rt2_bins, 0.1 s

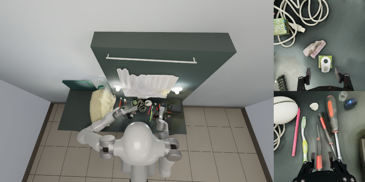R 318 -187 62, 54 1 -84, -17 -98 -12, 29. L 313 112 71, 18 -31 -93, -88 -47 -2, 56. Camera 40 7 1332, 41 3 -91, 4 -100 -1

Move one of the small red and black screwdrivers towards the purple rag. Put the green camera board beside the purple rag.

0 128 129 128 128 130 128 153 127 127 126 130 130 126 53
